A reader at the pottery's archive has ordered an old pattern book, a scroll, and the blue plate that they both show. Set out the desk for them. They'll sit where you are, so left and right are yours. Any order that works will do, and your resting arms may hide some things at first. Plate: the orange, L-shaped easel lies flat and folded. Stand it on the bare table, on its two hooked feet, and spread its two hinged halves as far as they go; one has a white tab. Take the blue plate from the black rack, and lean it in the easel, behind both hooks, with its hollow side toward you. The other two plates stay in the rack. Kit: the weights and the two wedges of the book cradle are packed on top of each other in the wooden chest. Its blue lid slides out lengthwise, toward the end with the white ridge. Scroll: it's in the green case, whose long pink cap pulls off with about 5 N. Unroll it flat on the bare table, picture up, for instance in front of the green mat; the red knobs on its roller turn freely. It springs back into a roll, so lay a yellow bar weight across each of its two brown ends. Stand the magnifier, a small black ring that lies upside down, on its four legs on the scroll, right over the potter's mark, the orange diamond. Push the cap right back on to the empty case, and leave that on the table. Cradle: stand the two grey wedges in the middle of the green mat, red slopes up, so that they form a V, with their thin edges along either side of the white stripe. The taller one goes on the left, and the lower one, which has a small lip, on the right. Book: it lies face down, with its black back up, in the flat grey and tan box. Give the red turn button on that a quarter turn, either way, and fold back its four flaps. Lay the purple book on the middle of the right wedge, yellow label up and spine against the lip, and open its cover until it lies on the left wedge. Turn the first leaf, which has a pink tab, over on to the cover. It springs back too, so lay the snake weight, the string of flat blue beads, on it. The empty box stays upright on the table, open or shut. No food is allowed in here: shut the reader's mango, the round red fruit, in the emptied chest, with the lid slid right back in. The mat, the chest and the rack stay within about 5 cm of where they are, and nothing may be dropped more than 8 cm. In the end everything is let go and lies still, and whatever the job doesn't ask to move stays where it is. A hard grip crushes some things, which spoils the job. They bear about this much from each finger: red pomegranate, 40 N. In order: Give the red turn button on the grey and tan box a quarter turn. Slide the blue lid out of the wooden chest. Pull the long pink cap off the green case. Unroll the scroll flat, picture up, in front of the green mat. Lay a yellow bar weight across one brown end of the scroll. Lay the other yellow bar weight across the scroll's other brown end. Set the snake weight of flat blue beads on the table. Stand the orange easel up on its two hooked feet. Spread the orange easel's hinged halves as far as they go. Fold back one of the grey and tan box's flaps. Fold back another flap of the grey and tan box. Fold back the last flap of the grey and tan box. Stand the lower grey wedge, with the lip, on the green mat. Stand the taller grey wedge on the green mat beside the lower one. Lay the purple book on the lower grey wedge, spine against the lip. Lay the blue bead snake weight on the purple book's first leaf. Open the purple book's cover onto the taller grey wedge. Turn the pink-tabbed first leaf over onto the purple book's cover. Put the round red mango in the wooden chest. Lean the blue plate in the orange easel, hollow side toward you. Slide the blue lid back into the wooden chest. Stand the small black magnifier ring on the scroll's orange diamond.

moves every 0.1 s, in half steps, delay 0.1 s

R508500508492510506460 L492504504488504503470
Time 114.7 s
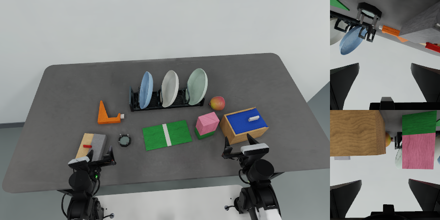C556 R573682335490517598401497490089 L431692326506528596406533497088

R517500517483520511460 L485506509476506507470
R534494532471538522465 L477498517463514512483
R546492541462550530485 L471492522455520518500
R550494543460556532495 L467500522447522519500
R550500539458556532500 L467508518443524519500
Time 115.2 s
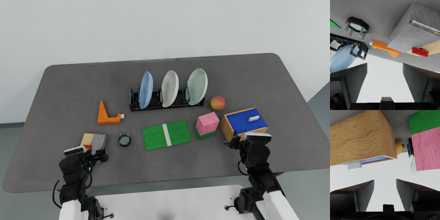C556 R578682342508539592402484515041 L425696329508557582403525492059

R548506535456556532500 L465512516441522519500
R548508533454556532500 L465512514439522519500
R548514531452556531500 L461514510439520519500
R547516529452556531500 L460514508437520519500
R543522524452556531500 L462514508437520519500
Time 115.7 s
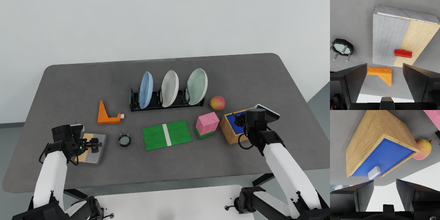C556 R589681353528572563424476561041 L416699333509590542401510499059

R539524522452554531500 L462510508437520519500
R537528522450554531500 L468508502447516513500
R535528520450554531500 L476506497457512510500
R528526510457546526500 L488502495476508505500
R520522501465536520500 L498498496490504501500
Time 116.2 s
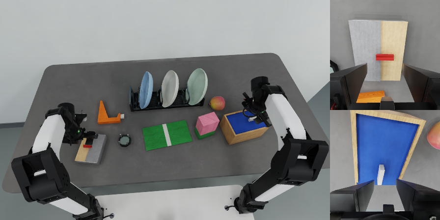C556 R598685363524595521462489592041 L408702335501600502400500508059

R508514492477520511500 L500496498
R503510488488508503500 L500496502
R501506488492502500500 L502496502
R502506492 L502496502
R502506494
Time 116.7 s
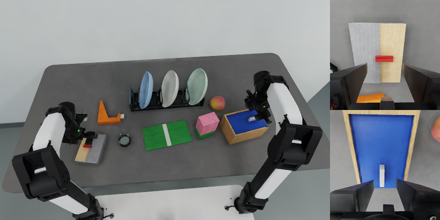C556 R600687364519598509473497596041 L408701335500600500400500509059

R502506494
R502504494
R502502496
hold
hold
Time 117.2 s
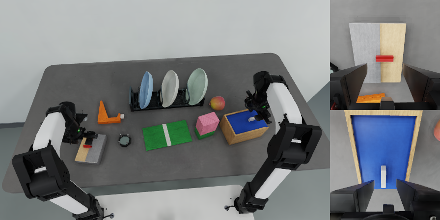C556 R600688363519598507473499596041 L408701335500600499400501510059

hold
hold
R500516500 L500518500
R500530500 L498536500
R500538502 L498546500
R502538506 L498546502
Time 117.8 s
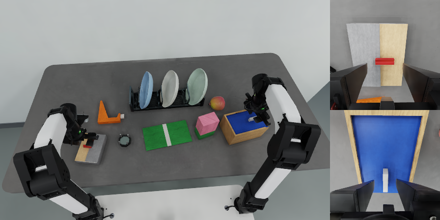C556 R600691362520598505473500596041 L408705334501600499401501510059

R502524506 L498530502
R502508504 L498512502
R500500502
hold
hold
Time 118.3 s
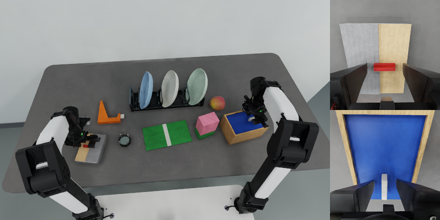C556 R600695362520598506473500596041 L408710335501600499401501510059

hold
hold
R500500502502500500460 L500502500500500500469
R500500502502500500460 L500502500500500500469
R500500500500500500475 L498502498500500502482
R500498502502500500490 L498502498500500502491
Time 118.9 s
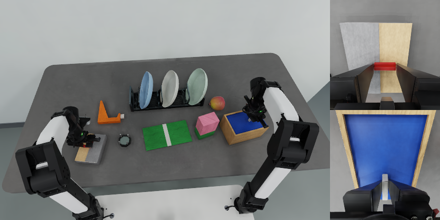C556 R600695362520598506473500596010 L408710335501600500401501510038

R500500502502500500490 L498502498500500502491
R500500502502500502490 L498502498498500502491
hold
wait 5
R508500502 L498504498500482500490
R516500505498500500490 L498506498500462500490
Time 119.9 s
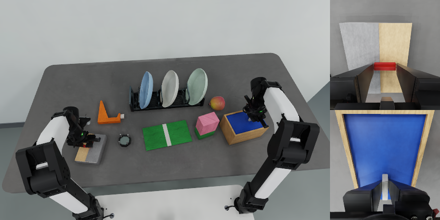C556 R600695362519598507474499596010 L408710335500600500400500509038

R537498512 L498506498500434500490
R553498515 L498504498500412500490
R569498520 L498504498500400498490
R575498522 L498504498500398498490
R579498522 L498504498498398498490
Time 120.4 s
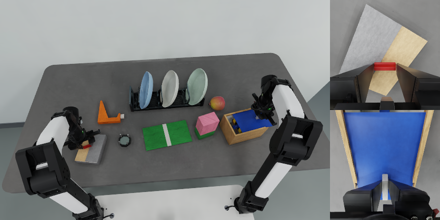C556 R611695366519598506474499597010 L408710335500600500411500454038

R577498520 L498506498498398498490
R575498520500498498490 L500504496498398498490
R575498520 L500504496498398498490
R577498520 L500504496498416498490
R577500520 L500504496498434500490
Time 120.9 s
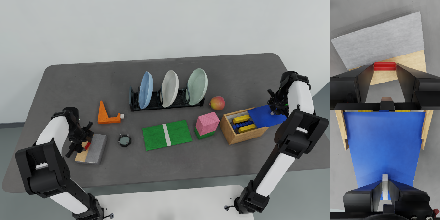C556 R631695371520598507474499596010 L408710336500600501468500405038

R565500518 L500504496498462500490
R555502515 L500504496498482500490
R527536512 L500504496
R505570510 L500504496
R497590514 L500504496
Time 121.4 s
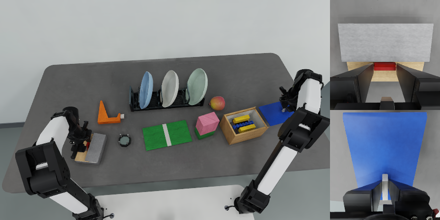C556 R644698375520598507474498597010 L408710336500600500490500401038

R495592522 L500504496
R499570516 L500504496
R499550510 L500504496
R502528504 L500504496
R502522500 L500504496
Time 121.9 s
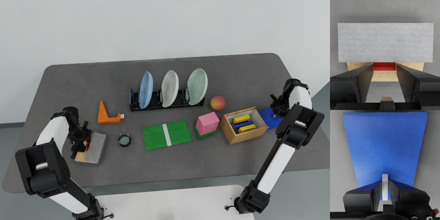C556 R643715379519598507473499596010 L408710336500600500490500401038

R500514498 L500504496
R498508498 L500504496
R498506498 L500504496
R498506496 L500506496
R498506496 L500504496
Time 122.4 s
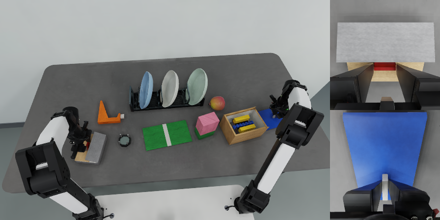C556 R643716379519598507473498596010 L408710336500600500490500401038

R498504498 L500504496
R500504498 L500504496
R500502496 L500504496
L500504496
L500504496
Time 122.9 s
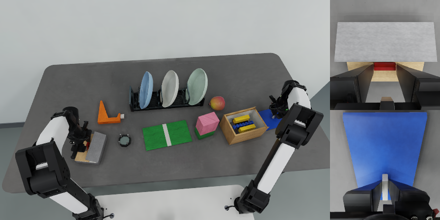C556 R643717379519598506473499596010 L408710336500600500490500401038

L500504496
L500504496
L500504496
L500504496
L500504496
L500504496
L500504496
L500504496
L500504496
L500506496
L500504496
R500500500502500500540 L500504496498500500537
R500500500502500500540 L500504496498500500537
R502498504502500498540 L500500498500500500525
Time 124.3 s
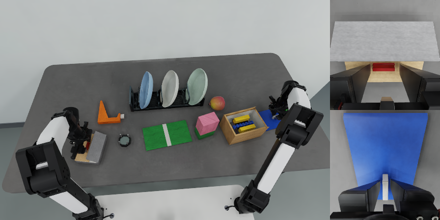C556 R643717378519598506473500596029 L408710335499600499490499401057

R502500502500500500534 L502502504502500498507
R502500500500500500521 L502502504
R500502500500500500508 L502502504
R498504498 L502500504
L504500504
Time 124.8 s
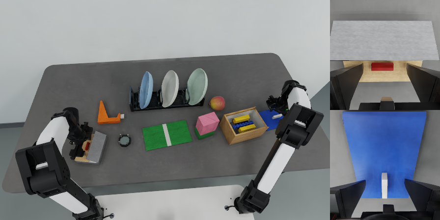C556 R643717378520598506473499596073 L408710335499600499490499401073

L504502504
L502502504
hold
R500486502 L504480504
R500474502 L504460506
R496446494502496496500 L504430504
R491422487502490492500 L504408498
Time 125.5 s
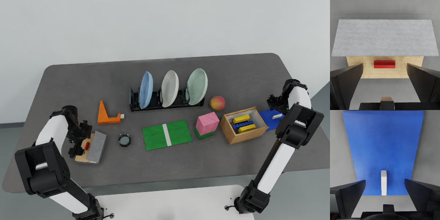C556 R643714379520598507473499596073 L407706336499600500490499401073

R487398479505482482500 L534414500508516500500
R481392473505476476500 L564428503516532501500
R475394473507474474500 L591440515524550501500
R475398477510472472500 L603446522528558502500
R455430478515456479500 L609450524530560502500
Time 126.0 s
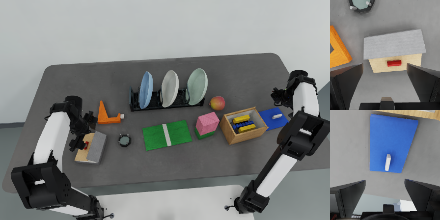C556 R639689373533593517459498591073 L419689339498599512468511406073

R439458479521438485500 L609450526532560502500
R423476486527428489500 L609454528534560502500
R416478491529424490500 L611460528534562502500
R412476491531422490500 L612470532534562504500
R408476489531422490500 L614478534534562504500
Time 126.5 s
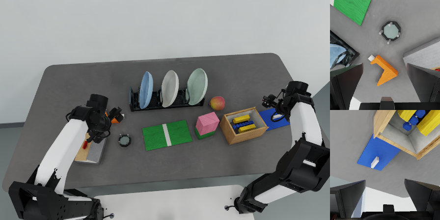C556 R622681365527584547421491561073 L446681345508593535428530437073

R409474487531422490500 L616484534536562504500
R407474487531422490500 L616486536536562504500
R405474485531422490500 L616486538536562504500
R405474481531422488500 L618486536536562502500
R403474479531422488500 L620484535536564502500
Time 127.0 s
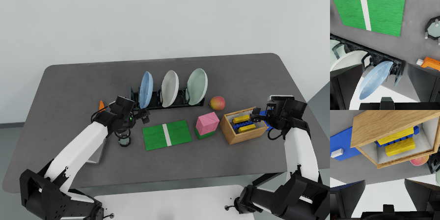C556 R601678359496570571401490505073 L473680353526583549408537487073

R403474477531422490500 L622482535538564502500
R419478480526436493500 L622478535538564500500
R435482482520448495500 L624474535540564500500
R460488490512470497500 L623478523538564500500
R480490495508484498500 L623484513538566500500
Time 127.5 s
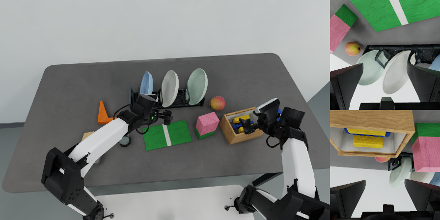C556 R584674355466559573409499458073 L500681360548572550413530540073

R490492499506494500500 L624490495538566500500
R492494500504494502500 L623494481538566500500
R492492500504496502500 L624498471538566500500
R492492500504496502500 L622500469540566500500
R496494500 L598496471532554500500
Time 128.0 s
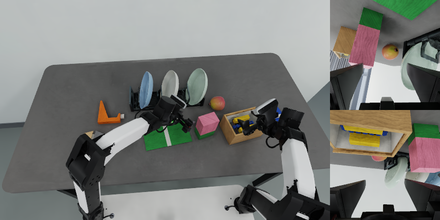C556 R583674354463558573411500455073 L528684358569562538444512582073

R496496502 L575492476526542499500
L543486488516524497500
L520486495508512496500
L510482499504506494500
L510482499502506494500
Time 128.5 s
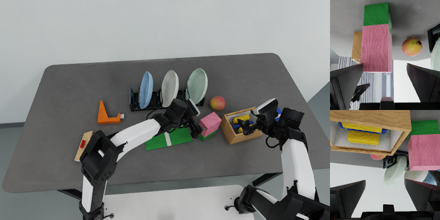C556 R583673354462557573411500454073 L539686354575559529463501593073

L508484498502506494500
L508484498502504496500
L506488498
L504492498
L502496498
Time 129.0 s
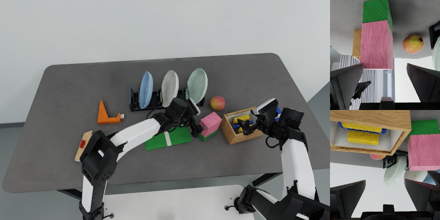C556 R582673354462557573411500454073 L540685354576558529464501593073

L502496498
hold
hold
hold
hold
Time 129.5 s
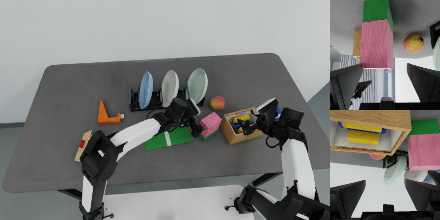C556 R582673354462557573411500454073 L540685354577558529465501594073

L500498496500494500500
L502496492500486500500
L505496484500474500500
L503496480498466500500
L507498486498468500500
L506502496498470498500
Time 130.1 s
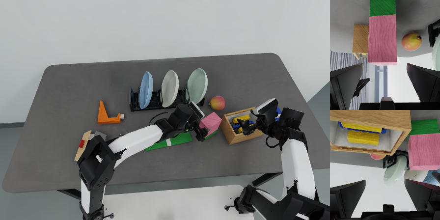C556 R582673354462557573411500454073 L542682350572556539452500588073

L510516509498480500500
L515524519498490502500
L521530523
L521530523
L523530523
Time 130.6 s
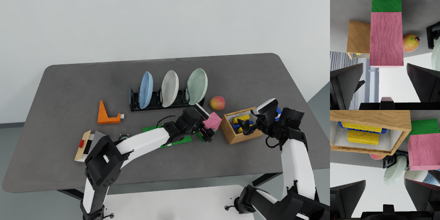C556 R582673354462557573411500454073 L547685352569556546445500583073

L525530525
L521526521
L515522517
L507514510
L500510506
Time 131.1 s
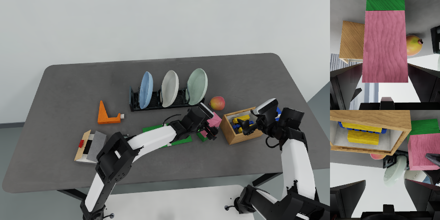C556 R582673354462557573411500454073 L552690356569557546445500583073

L498506504
L498506504
L498508504
L498508504
L498508502
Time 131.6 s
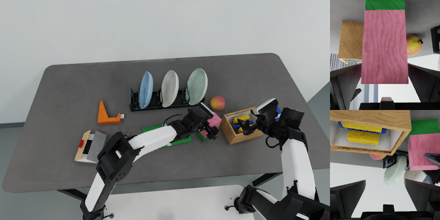C556 R582673354462557573411500454073 L553690356568557546444500583073

L498504502
hold
hold
L498502500500500500464
L498502500500500500464
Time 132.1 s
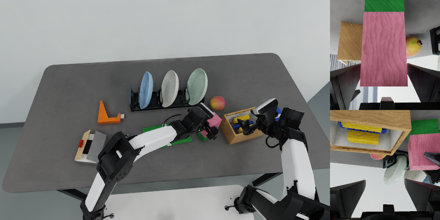C556 R582673354462557573411500454073 L552690356568557546444500583067

L500502500500500500478
L500502500500500500487
L498502500500500500487
L498502500500500500487
L500492500
L500482500
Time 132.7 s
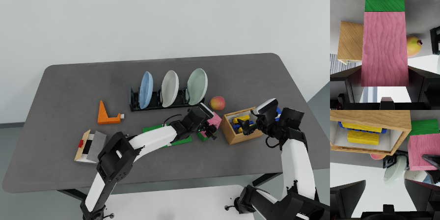C556 R582673354462557573411500454073 L552690356568556547444500583052

L496468498
L492454498
L452460495502510498490
L416468493504516496490
R494502500500496500500 L396480494504520496490
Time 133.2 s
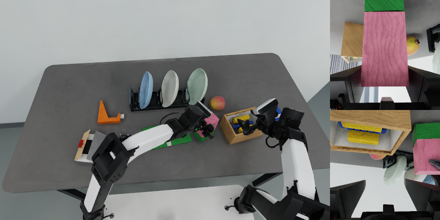C556 R582673354462557573411500454073 L546687355568559544446501584052

R488504499500494502500 L398484490504524496490
R444516495502476506500 L403482483504528496490
R404528491504458508500 L403480481506528496490
R386534488505448510500 L399484480504526496490
R386532488507448510500 L397488480504526496490
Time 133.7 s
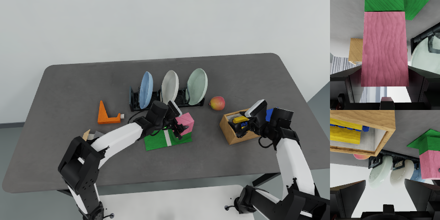C556 R570677353447555565422497438073 L518686353574559533458501591052

R386530488507448510500 L397490478504528496490
R388528488507448510500 L399488476504528498490
R388530488507450510500 L423494478502524498490
R388530488505450510500 L447498479502520496490
R390530488505448510500 L479504483502516496490
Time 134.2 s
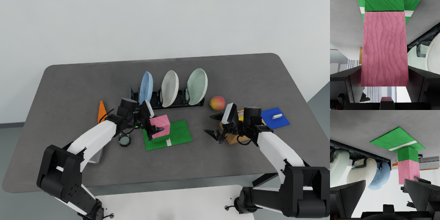C556 R542686350420547537455495411073 L494686351577559522472501596052

R392530490507448510500 L497504488502510494490
R404536493507452510500 L507504490502508494490
R418540498507456510500 L506506492502506494490
R432544502506462508500 L506502496502504496490
R440546505504464508500 L504504496
